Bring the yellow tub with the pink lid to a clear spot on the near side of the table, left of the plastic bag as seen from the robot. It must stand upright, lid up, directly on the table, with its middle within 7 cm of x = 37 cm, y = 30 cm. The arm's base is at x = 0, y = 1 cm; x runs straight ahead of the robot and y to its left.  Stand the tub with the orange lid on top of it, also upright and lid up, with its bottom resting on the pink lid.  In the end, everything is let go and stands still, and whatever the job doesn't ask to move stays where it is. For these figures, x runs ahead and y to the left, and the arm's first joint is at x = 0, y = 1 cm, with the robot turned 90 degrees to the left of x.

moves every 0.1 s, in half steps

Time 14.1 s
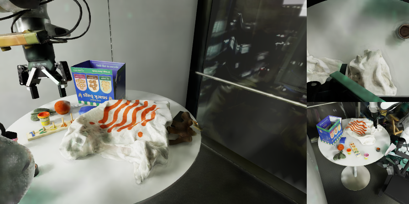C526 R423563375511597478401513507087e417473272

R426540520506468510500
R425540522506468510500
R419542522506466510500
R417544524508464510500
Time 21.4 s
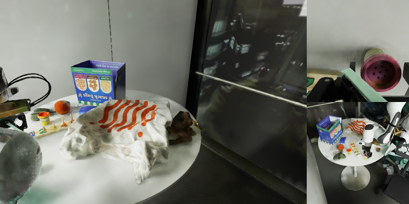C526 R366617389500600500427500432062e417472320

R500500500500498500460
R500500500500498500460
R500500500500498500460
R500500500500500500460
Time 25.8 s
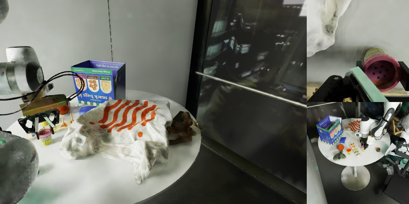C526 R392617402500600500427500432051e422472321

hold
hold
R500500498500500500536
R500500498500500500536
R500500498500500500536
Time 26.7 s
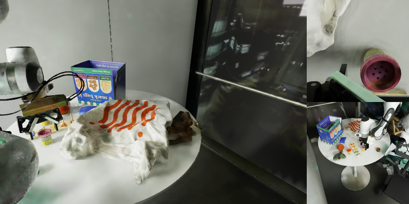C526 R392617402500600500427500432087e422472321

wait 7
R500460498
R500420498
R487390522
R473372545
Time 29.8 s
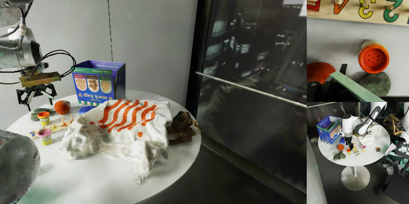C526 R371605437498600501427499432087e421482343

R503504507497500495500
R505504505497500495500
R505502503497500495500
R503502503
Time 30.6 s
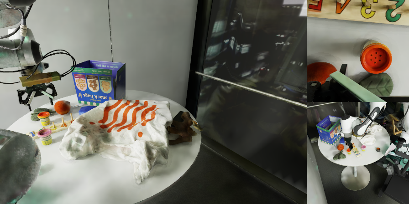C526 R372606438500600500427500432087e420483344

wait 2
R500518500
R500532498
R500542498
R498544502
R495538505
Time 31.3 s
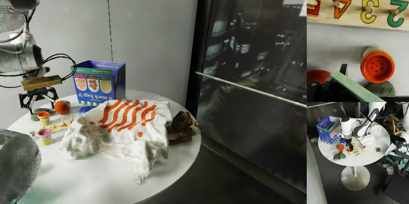C526 R373611437501600498427499432087e420485346

R494530507
R494524507
R494522507
R494516507
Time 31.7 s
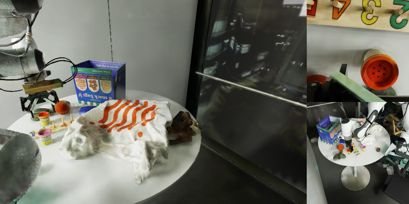C526 R373614437501600498427499432087e420486348

R492514506
R492514506
R492512506
R494512507
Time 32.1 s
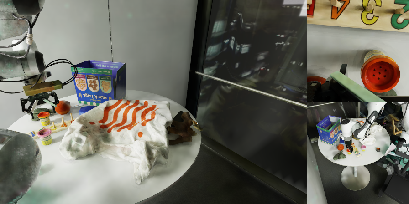C526 R373616437501600498427499432087e420487349

R494508507
R494506507
R494504507
R494504507
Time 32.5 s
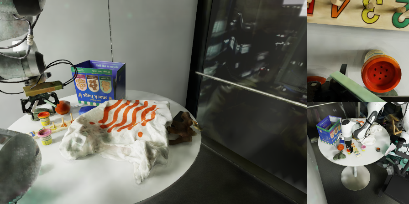C526 R372616438501600499427499432087e420487349

R495504503
R498504500
R501502496
R501500494
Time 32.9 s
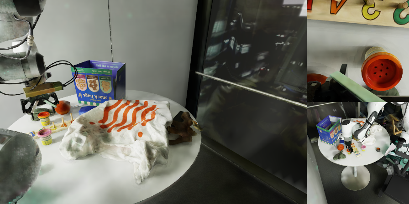C526 R372617438499600500427500432087e420488349

R503498497
R503498497
R502496498
R502496498
R502496498
R502496498
R502496498500500498460
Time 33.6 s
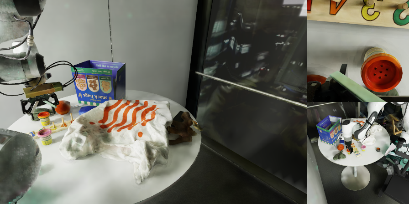C526 R372617438499600500427500432086e420488349

R502496498500500498460
R500496498498500498460
R501498496498500500460
R501500496498500500460
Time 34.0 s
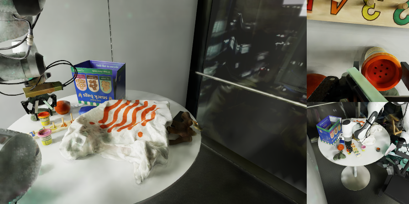C526 R372617438500600501427500432055e420487349

R501500496498500500460
R501500496498500500460
R500500498498500500460
R500500498498500500460
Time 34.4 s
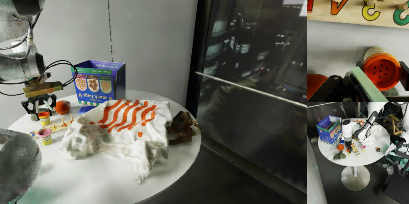C526 R372617438500600500427500432051e420487349

hold
hold
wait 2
R500476500
R500450500
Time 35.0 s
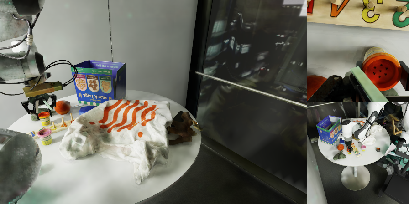C526 R373616437501600500427500432051e420486348

R501412494498500500490
R503380488496500501490
R513378462494498501490
R526386438491498502490
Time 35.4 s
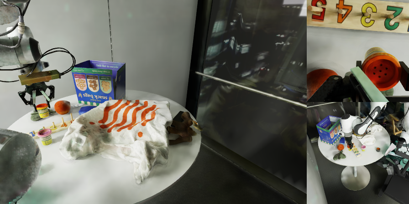C526 R375602435503600497426501432051e420481341

R539424419489496502490
R548458408489496502490
R545484412491496502490
R545496412491498502490
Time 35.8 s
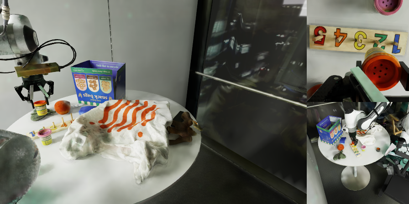C526 R381595423505600492426498432051e421475330

R543498409491498502490
R542496415493496503490
R538502425493496503490
R531506435
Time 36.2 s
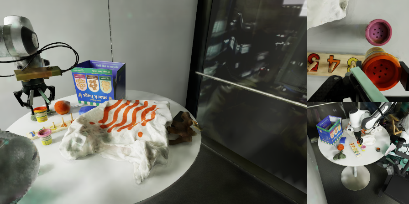C526 R388596411506599487426495433051e421472322

R527510447498498502490
R520510457
R515510469499498504490
R508506481501496504490
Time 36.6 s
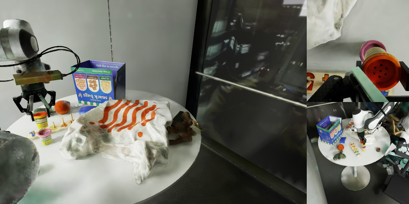C526 R392598404508598484426495433051e421471317

R504508493503496507490
R500512500505498507490
R497514503505498507490
R496516507506498508490
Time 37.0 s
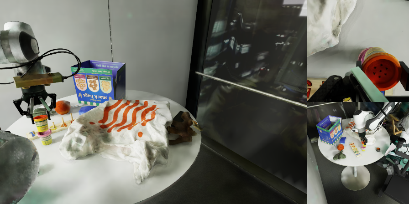C526 R393599401508598482426494433051e421471316

R493516511506498508490
R493516513506498508490
R493512515506498508490
R492510517506498508490
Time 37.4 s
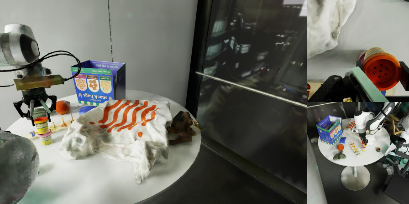C526 R393601400508598483426494433051e422471316

R490508518506498508490
R490506518506496508490
R490506518505496507490
R490504518505498507490
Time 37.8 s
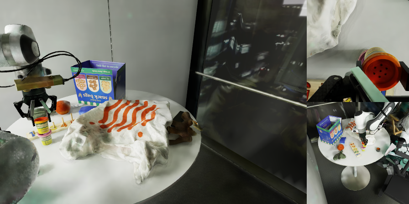C526 R393601401507598484426494432051e422471316

R491504514505498505490
R491504510
R495504505
R496504501
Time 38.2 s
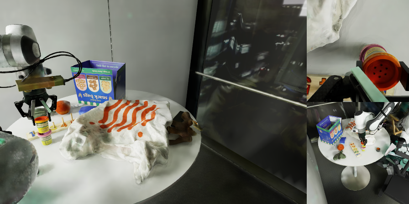C526 R392601403505599486427494432051e422471317

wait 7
R500502502
hold
R500504502
R500506502
R499506504
R499506504
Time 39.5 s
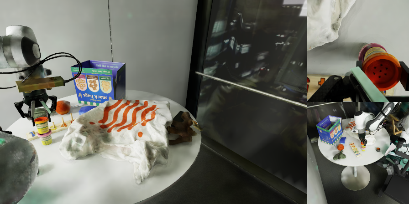C526 R392602403505599485427493432051e422471318

R501506506
R500506508
R500506508
R500506510
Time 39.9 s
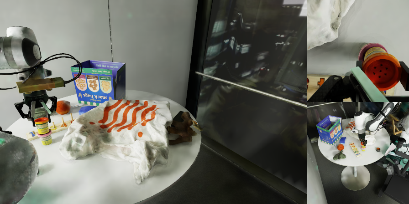C526 R392603403504599485427493432051e422471318

R500506510
R500506510
R500506508508500502490
R503508505518500504490
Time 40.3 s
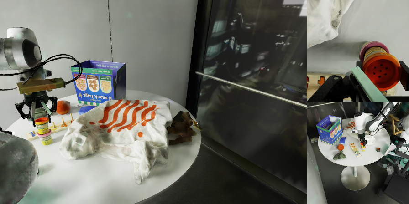C526 R391604404503599487427494432051e422471318

R505510497523500505490
R509508486525500506490
R510502482519500504490
R510500482512500503490
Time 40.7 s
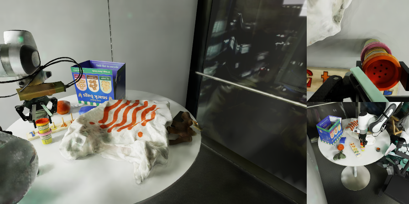C526 R391605404500600498427499432051e421470314

R507500485506500499490
R505500489
R504500491
R504498491
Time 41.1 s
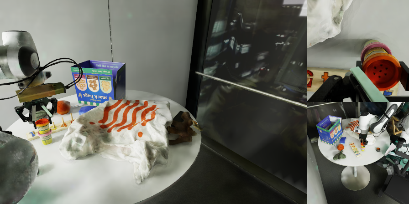C526 R392605404500600500427500432051e421470313

R504498493
R502498492
R501500494
hold
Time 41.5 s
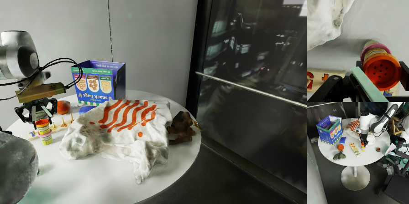C526 R392605403500600500427500432051e421470312

hold
hold
hold
hold
R498500502500500500536
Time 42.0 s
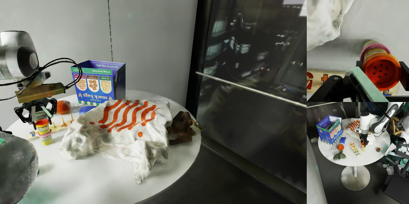C526 R392605403500600500427500432051e421470311

R498500502500500500536
R500500502500500500536
R500500502500500500530
R501498504500500500521
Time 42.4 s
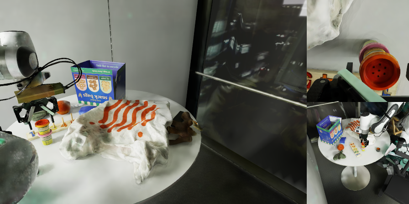C526 R392605402500600500427500431078e421470311

R501498504500500500513
R501498504500500500505
hold
hold
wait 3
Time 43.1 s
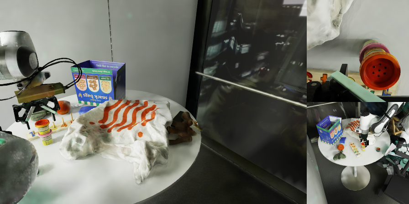C526 R392605403500600500427500431087e421470311

hold
hold
R500472500
R500444498
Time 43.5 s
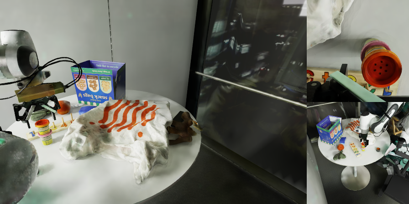C526 R392604404500600501427501432087e421469310

R501400496
R500366492
R497390487
R495428485
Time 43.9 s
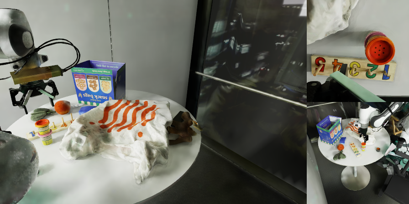C526 R392588405501600502427502432087e420468302

R496470481
R496496481493498503500
R498506483493498505500
R497506485493500505500
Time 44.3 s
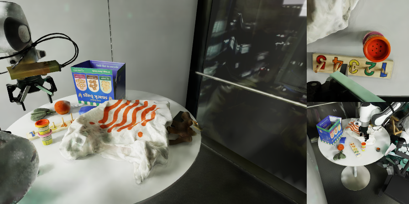C526 R392586404501600501427502432087e420468298

R498506489
R498504491
R497504495
hold
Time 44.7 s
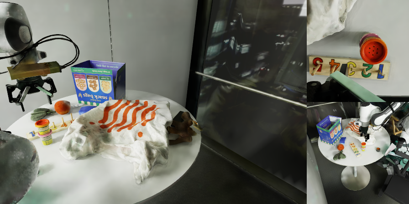C526 R392586403500600500427500432087e420468299

hold
hold
hold
hold
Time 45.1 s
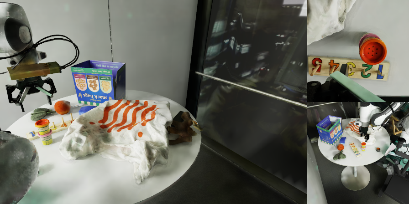C526 R392586403500600499427499432087e420468299

hold
hold
hold
hold
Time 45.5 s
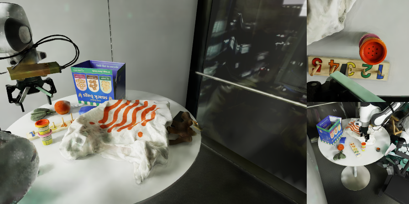C526 R392586403500600499427499432087e420468299

hold
hold
hold
hold
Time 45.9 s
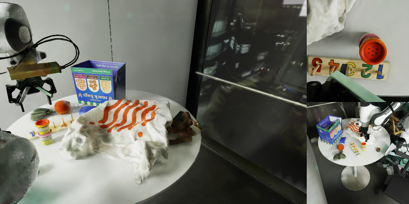C526 R392586403500600499427499432087e420468299

done
